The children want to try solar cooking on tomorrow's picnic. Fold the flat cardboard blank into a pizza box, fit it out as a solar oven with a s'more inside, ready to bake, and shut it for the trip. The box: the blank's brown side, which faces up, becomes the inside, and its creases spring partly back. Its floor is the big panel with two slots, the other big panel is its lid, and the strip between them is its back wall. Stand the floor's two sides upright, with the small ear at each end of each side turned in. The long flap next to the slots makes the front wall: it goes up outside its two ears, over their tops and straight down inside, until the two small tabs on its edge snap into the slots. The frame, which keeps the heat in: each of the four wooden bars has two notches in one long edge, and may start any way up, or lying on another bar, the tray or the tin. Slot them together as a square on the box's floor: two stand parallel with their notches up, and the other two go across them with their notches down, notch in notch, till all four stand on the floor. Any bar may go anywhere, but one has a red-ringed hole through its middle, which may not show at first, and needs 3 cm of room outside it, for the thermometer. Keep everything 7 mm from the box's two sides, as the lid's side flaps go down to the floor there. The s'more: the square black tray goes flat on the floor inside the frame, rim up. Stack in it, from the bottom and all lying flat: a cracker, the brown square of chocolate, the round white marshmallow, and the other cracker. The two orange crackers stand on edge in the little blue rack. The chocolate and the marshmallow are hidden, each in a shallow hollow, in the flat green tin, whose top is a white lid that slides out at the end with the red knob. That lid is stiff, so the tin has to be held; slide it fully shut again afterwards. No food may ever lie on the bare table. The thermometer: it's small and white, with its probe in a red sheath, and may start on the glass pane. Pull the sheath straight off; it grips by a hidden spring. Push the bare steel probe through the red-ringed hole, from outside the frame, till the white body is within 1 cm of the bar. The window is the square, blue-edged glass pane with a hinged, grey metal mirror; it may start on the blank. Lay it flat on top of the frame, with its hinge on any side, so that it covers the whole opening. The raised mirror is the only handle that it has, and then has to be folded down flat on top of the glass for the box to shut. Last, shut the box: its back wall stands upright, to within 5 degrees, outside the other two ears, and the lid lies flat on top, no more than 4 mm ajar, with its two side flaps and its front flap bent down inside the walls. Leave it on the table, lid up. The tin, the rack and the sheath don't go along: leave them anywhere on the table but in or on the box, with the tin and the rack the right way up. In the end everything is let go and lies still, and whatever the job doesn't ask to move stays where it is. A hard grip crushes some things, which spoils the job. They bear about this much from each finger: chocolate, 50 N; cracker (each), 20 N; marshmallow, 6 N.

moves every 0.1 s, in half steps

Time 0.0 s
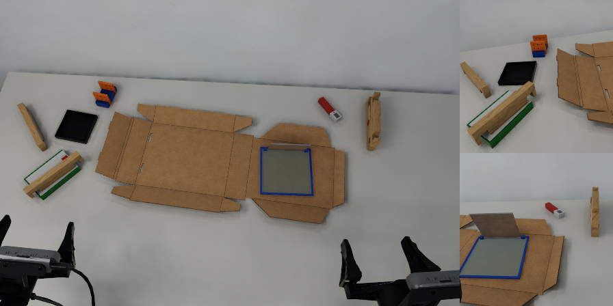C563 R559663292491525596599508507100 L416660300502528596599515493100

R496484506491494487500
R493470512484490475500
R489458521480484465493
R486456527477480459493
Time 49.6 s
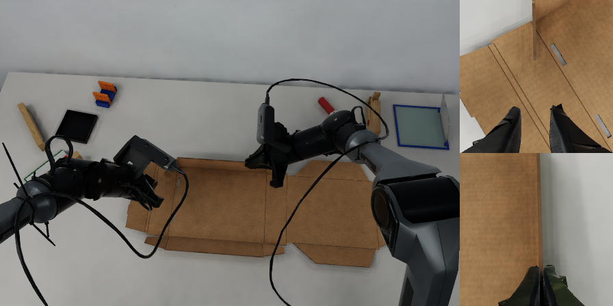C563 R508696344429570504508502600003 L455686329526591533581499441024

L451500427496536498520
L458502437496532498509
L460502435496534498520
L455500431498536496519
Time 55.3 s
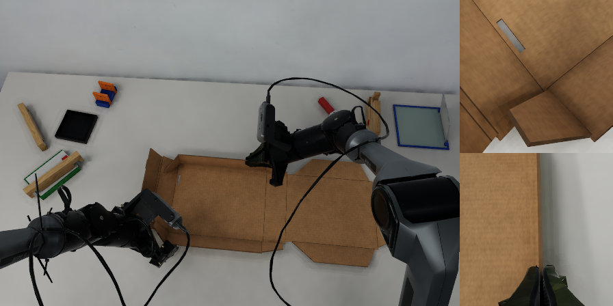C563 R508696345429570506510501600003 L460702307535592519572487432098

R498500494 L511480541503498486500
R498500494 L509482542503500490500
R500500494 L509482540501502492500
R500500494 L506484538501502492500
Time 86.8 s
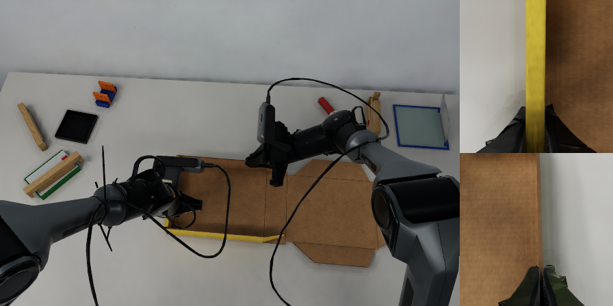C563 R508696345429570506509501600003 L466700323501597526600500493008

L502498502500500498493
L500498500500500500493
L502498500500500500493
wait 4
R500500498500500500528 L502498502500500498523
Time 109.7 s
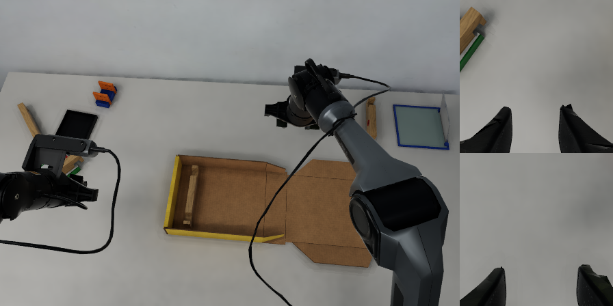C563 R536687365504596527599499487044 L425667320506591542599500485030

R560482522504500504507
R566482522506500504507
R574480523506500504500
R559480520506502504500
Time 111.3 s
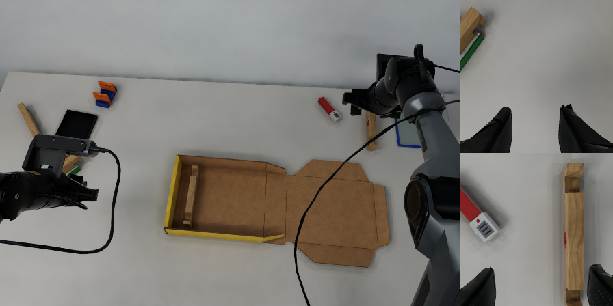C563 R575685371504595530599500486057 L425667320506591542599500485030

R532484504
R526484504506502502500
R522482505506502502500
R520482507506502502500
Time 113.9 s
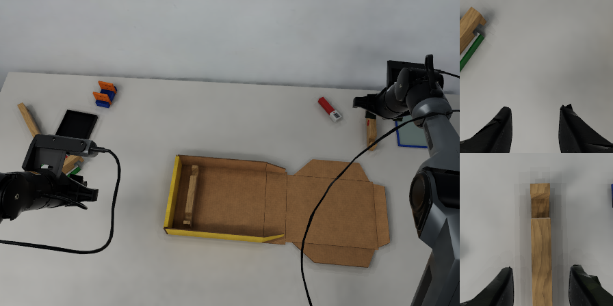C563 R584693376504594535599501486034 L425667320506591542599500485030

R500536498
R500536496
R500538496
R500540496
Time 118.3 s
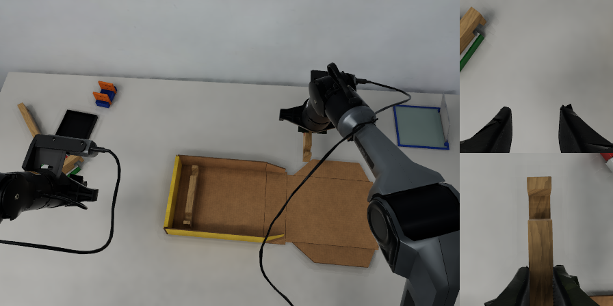C563 R540687362502596528599501488014 L425667320506591542599500485030

R448460469
R443458464
R437456454504500498490
R450458465
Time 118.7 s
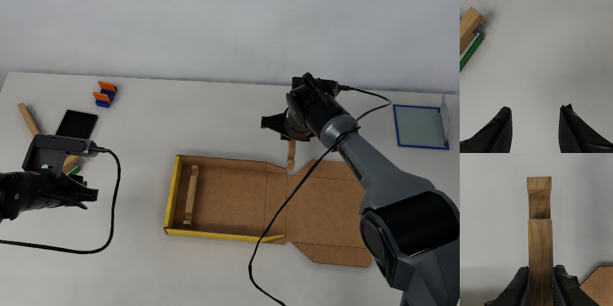C563 R530685356502596528599501488014 L425667320506591542599500485030

R451460463
R447460457
R442458448
R455460461
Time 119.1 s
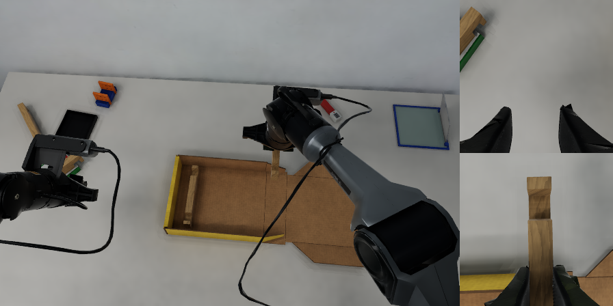C563 R523683350503596528599500489014 L425667320506591542599500485030

R457460457506500500490
R455460451506500500490
R452458443506500500490
R461460456506500500490
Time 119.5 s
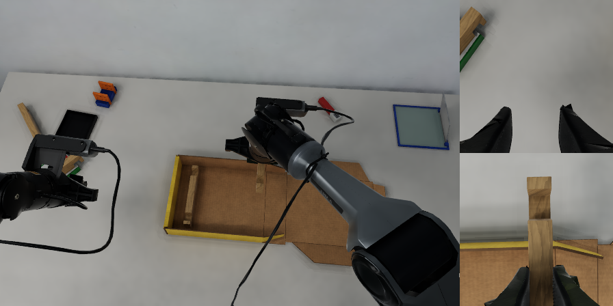C563 R513680341503596529599500490014 L425667320506591542599500485030

R465460454506500502490
R467462452506502502490
R469462450508502499490
R469464456508500499490
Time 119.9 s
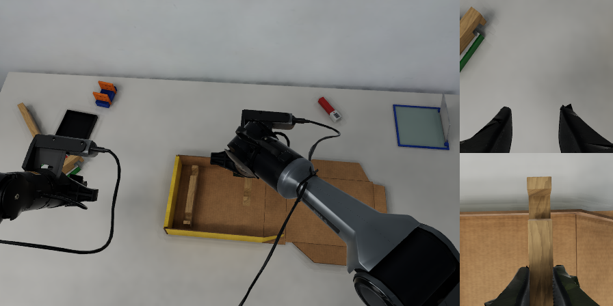C563 R508678334502595530599501490014 L425667320506591542599500485030

R480466467506500500490
R488476477
R493482482
R495486484
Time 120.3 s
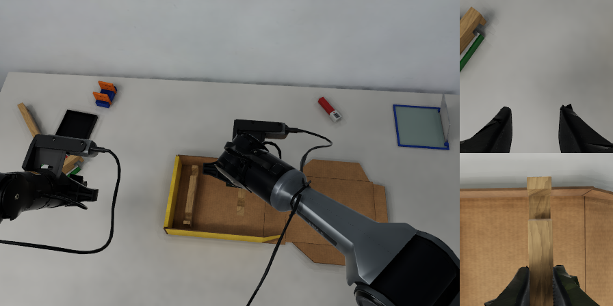C563 R504679329503595531600500490014 L425667320506591542599500485030

R493486486506502502490
R493486488506502502490
R491484493508500503490
R488482495508500503490
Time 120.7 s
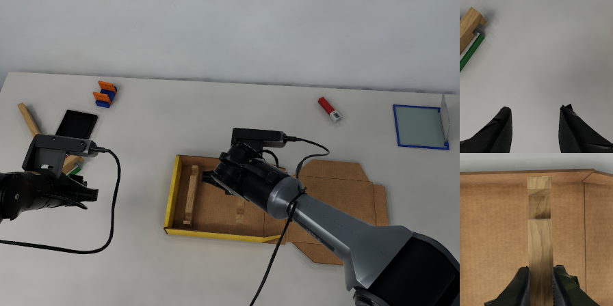C563 R504681326505595530599498489014 L425667320506591542599500485030

R488480497508500503490
R490476501508500503490
R494476502506500504490
R496474504506498504490
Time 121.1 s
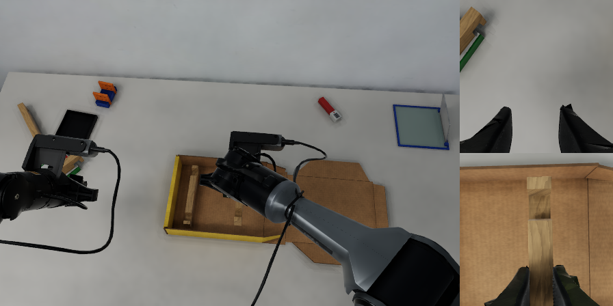C563 R503681325505595531599499489014 L425667320506591542599500485030

R496474506506498504490
R496474506506500504490
R496472506506500504490
R496476504506500504490
R496484504
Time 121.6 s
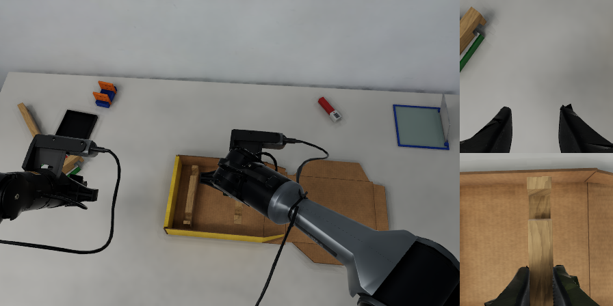C563 R503679325503595533599500489014 L425667320506591542599500485030

R496490502
R498496502
hold
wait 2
R498526502
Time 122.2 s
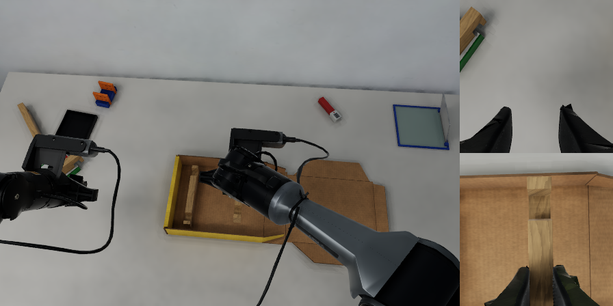C563 R503678326503594534599501489014 L425667320506591542599500485030

R496552504
R496572504
R500582502
R502574500496498496490
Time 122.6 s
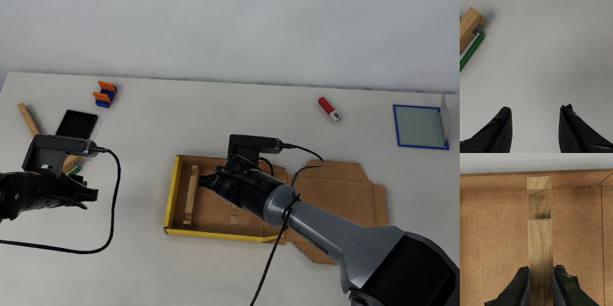C563 R502686327502594535599502490014 L425667320506591542599500485030

R504562500
R504554500
R506548498
R506544498
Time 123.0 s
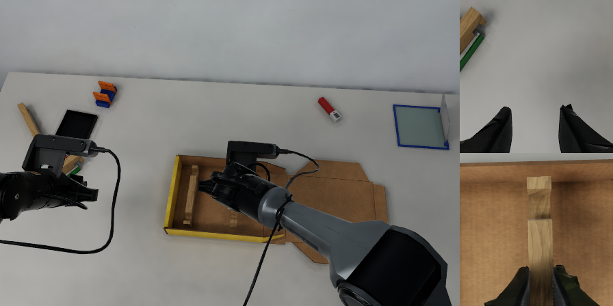C563 R501692327501594535600502491014 L425667320506591542599500485030

R508542497
R508536497
R508536495
R510536493
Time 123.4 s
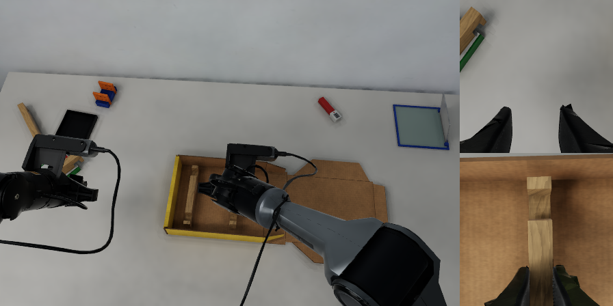C563 R501695327501594535600502491014 L425667320506591542599500485030

R510538493
R510532495496502496490
R510526495496502496490
R510522493
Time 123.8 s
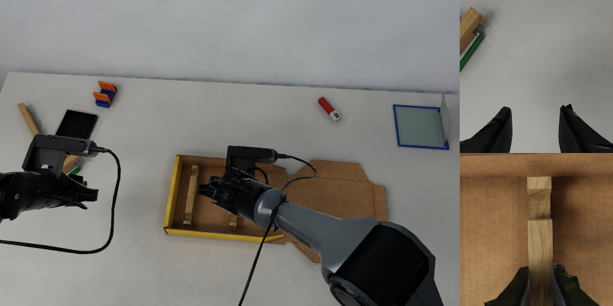C563 R501697327501594535599502490014 L425667320506591542599500485030

R510520493
R510520493
R508518495
R504512498
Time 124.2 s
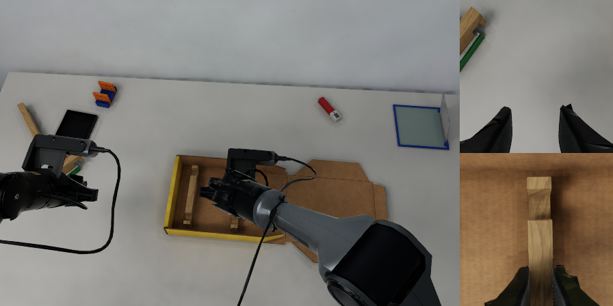C563 R502699327503594534600501490014 L425667320506591542599500485030

R502504500
hold
hold
R502502500500500500514 L496498530498502500513
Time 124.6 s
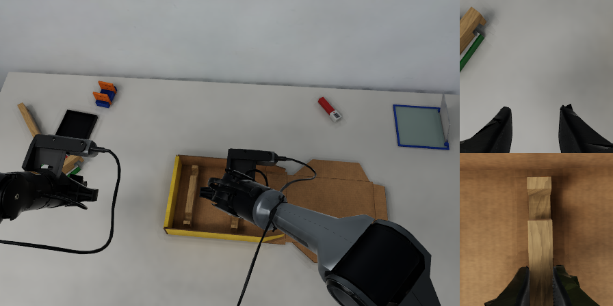C563 R502699326503594534600501490015 L425667320506591542599500486033

R502502500500500500513 L490496559498502500513
R502502500500500500509 L489494575496504502506
R502486500 L487500581496504502512
R502472500 L483506583496504502512
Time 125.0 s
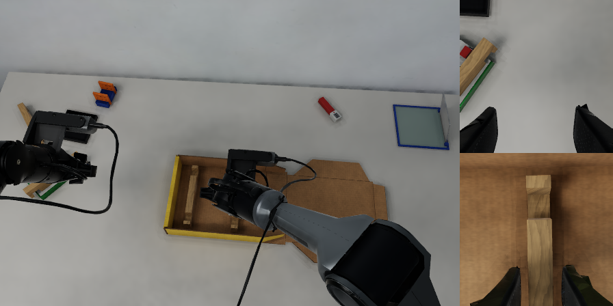C563 R502699326503594534600501490025 L423666332506591540599500486051

R502464500 L483508575496504502506
R500442500 L479512578496504500512
R500424500 L475518580496506500512
R500422500 L477520574496506500506
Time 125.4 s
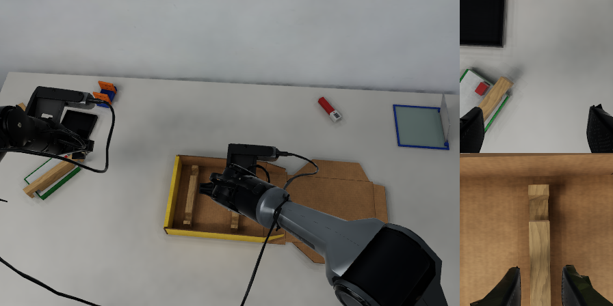C563 R502694327503594534600501490025 L420668343506592539599500485065

R500444500 L473526570494506500512
R500466498 L471530572494504500511
R500480498 L470530566496504500505
R500482498 L468534564496504500512
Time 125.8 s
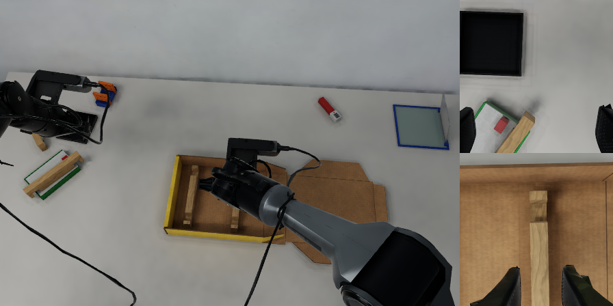C563 R502688327503594534600501490025 L414673356506593536599500484079

R498486500 L466536560496504500511
R498490500 L468536556496504500505
R498496500 L478528537
L484524529496504500511
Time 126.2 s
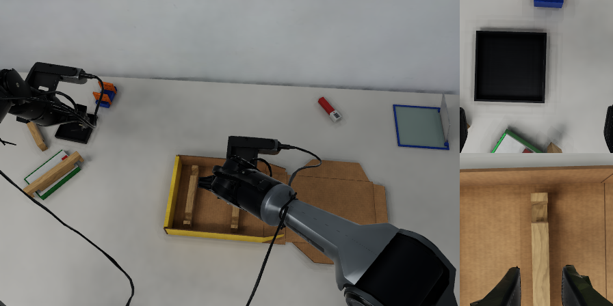C563 R502687327502594534599501490025 L409678364506593535599500483086

L484522525498504498511
L484522525498504498506
L485522521
L489518519
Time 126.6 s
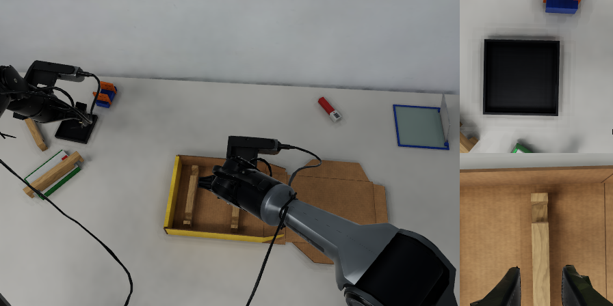C563 R502687327502594534599501490025 L406682368507594534598500482097

L491514517
L493514514
L493512514
L493514514
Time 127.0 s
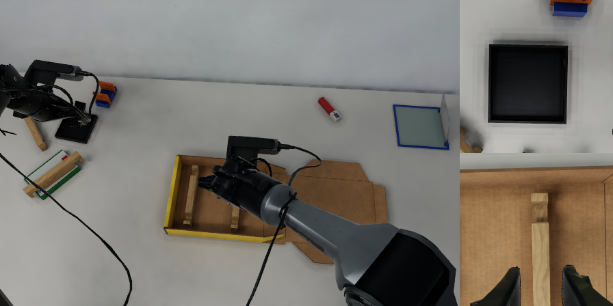C563 R502687327502594534599501490025 L404684370507594534598499482097

L493510512
L497508508
L498504506
L500502506
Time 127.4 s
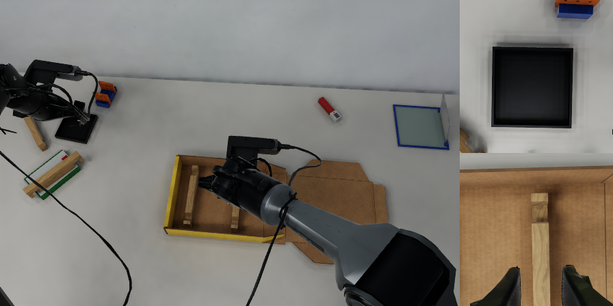C563 R502687327502594534599501490025 L404684371507594534598499482097

L500502504
L500504504
L502504502
hold
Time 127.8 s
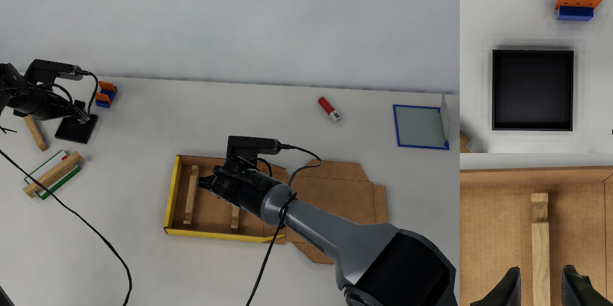C563 R502687327502594534599501490025 L404685371507594534598499481097

hold
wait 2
L499528508
L499552516
L497562520
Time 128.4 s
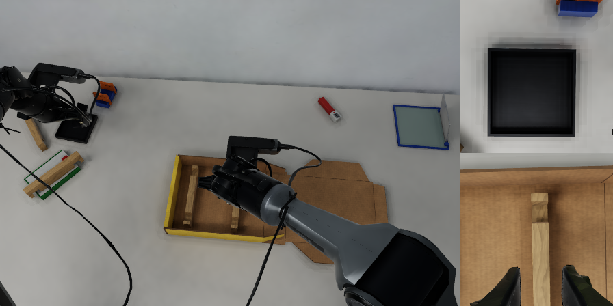C563 R502687327502594534599501490025 L404690372508594532598498481097

L497550518
L499540516502500502500
L501534512
L501530512
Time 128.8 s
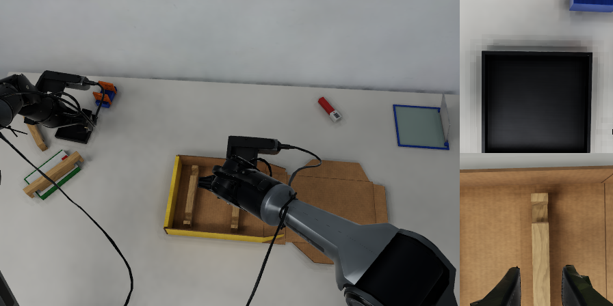C563 R502687327502594534599501490025 L403698373508595532598498481097

L499524512
L501520510
L503516508
L503516508
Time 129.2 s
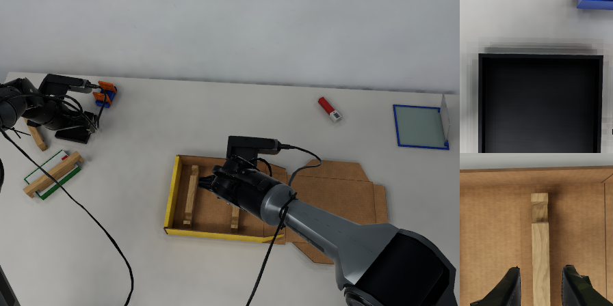C563 R502687327502594534599501490025 L403701374507595532598498481097

L502516506
L504518506
L504512504
L504508502
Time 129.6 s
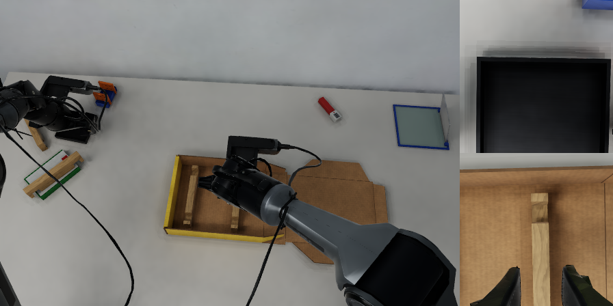C563 R502687327502594534599501490025 L403703375507594532598499482097

L504504502
L504502502
L504502502502502502472
L504502502502502502472
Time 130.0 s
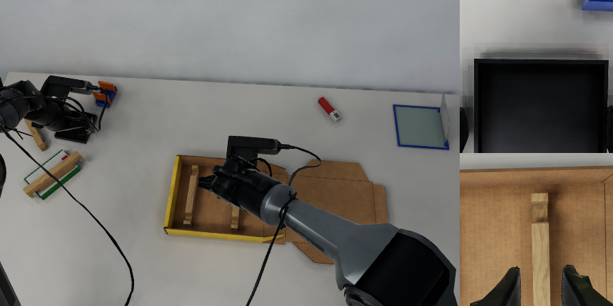C563 R502687327502594534599501490025 L403703375507594533598499481085

L504504500502502500484
L504504498500500500492
L502504496500500500492
L502504496500500500492
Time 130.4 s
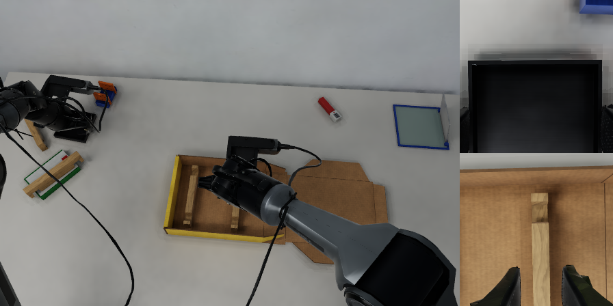C563 R502687327502594534599501490025 L403703376507594534598499481078

L502504496
L502504496
L502504498
L502504498
L502504498
L502504498
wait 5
R528490504 L502490498
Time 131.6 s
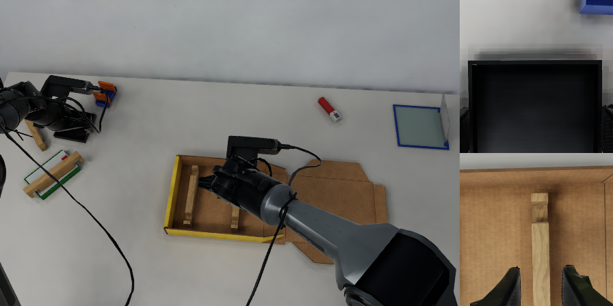C563 R502687327502594534599501490025 L403703375507594534598500481078

R557478508498498498500 L502478498
R563478510 L502474498
R573480505 L512452497498504500490
R578480501 L518428499500508500490
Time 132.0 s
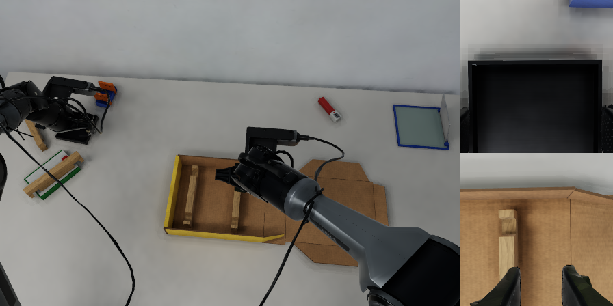C563 R511682329502594534600501491025 L405702374508595531598498479078

R570484497 L516420503502508502490
R568484496498496498500 L535418508506514502490
R568486492 L553424509508522503490
R570486491 L567430506508528503490
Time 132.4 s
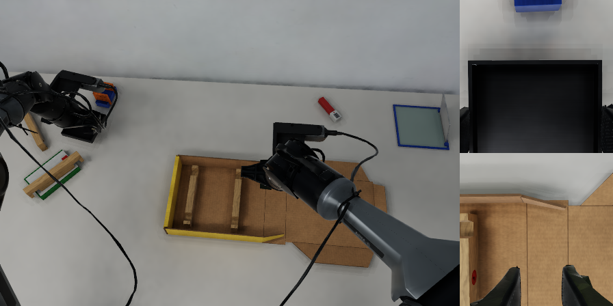C563 R523678328502594533600501492025 L413696372512595527595497470078

R571484489 L572436499508532503490
R571482487500496502500 L572440497508534503490
R567484486 L568444496508532501490
R542492491 L569448489506532502490
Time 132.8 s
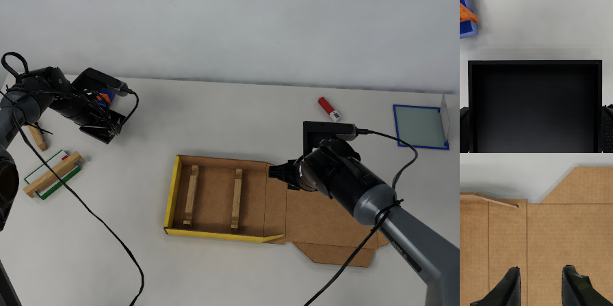C563 R534675327502595533600501492025 L426692370516596525588498452078

R518498497 L573450485506532500490
R504502498 L569454483506530500490
R502504498 L571458481506532500490
L573460477506534500490
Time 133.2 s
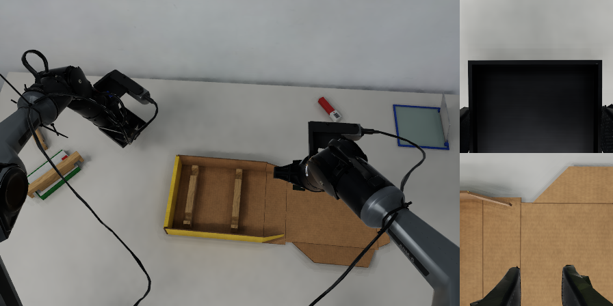C563 R535674326501595532600501493025 L439689366520596522577498436078

L567462478506530498490
L568462473506532498490
L568462471506532498490
L562464472506530498490
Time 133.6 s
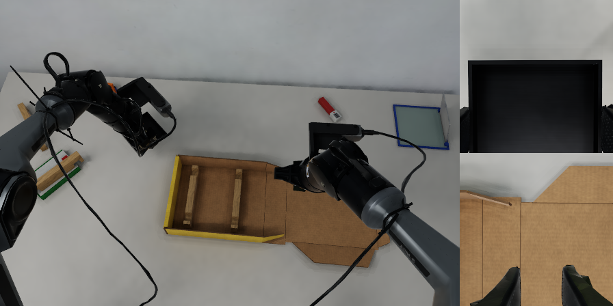C563 R535675326501594533600502493025 L452688361524595518564498423078

L564464468506532498490
L566464462504534498490
L558464464504530498490
L559466460506530498490
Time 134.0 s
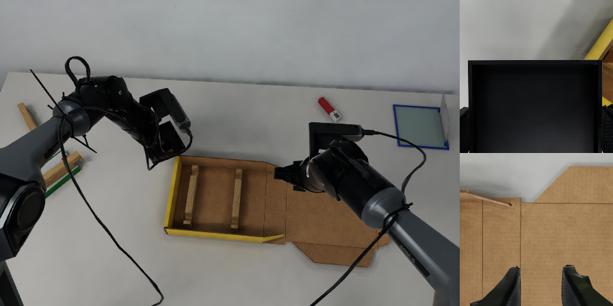C563 R535675326501594533600502493025 L463686354527595513548498412078

L561466456506532498490
L554468460506530496490
L555468458506532496490
L557470454506534496490
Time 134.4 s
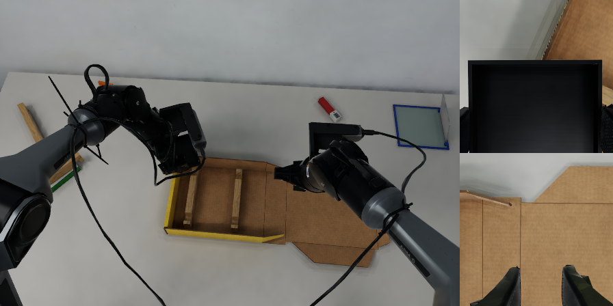C563 R535675326501594533600502493025 L473686346530595508531498405078

L553472458504530496490
L553476454504532496490
L551478455504530496490
L547480457504530496490
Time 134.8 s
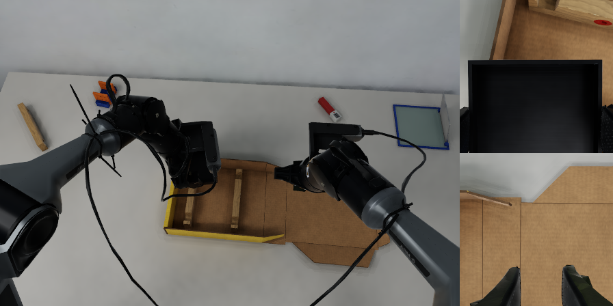C563 R535675326501594533600502493025 L481686338531595503515498401078

L530476472504518496490
L523478478506516494490
L519480481506514494490
L521480483506514496490
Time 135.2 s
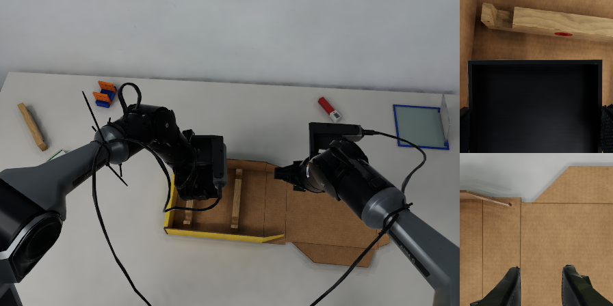C563 R535675326501594533600502493025 L486687331532595497502496400078

L519478485506512496490
L517476491506508494490
L514478495506508494490
L514476497506506494490
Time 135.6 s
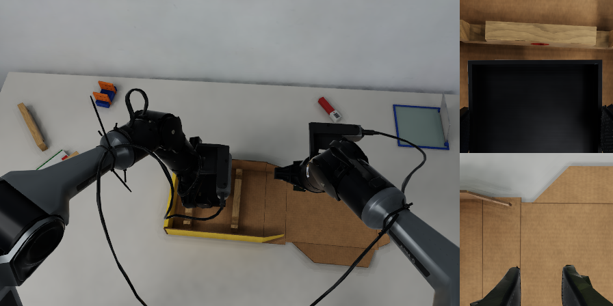C563 R535675326501594533600502493025 L488688327532595495496496400078

L514476499508506493490
L514476499508506495490
L512476503508504495490
L509474507506502496490
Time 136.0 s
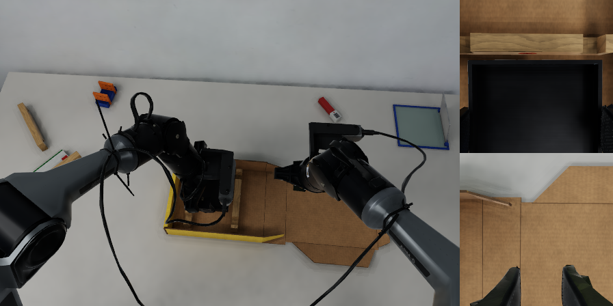C563 R535675326501594533600502493025 L490689325532595493492496400078

L505474512506500496490
L503474514506498496490
L503474514506498494490
L503474514506498494490
L503476514506498496490
L503482512
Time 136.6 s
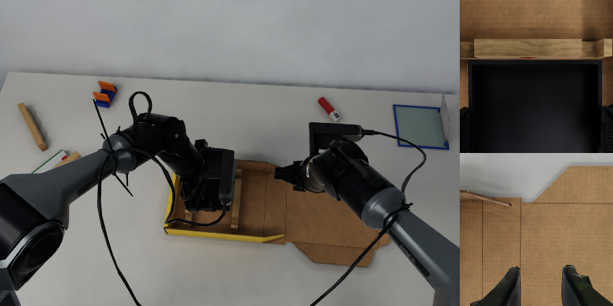C563 R535675326501594533600502493025 L491687325533594495492498400078

L501488508
L500494504
L498496504
L500500502
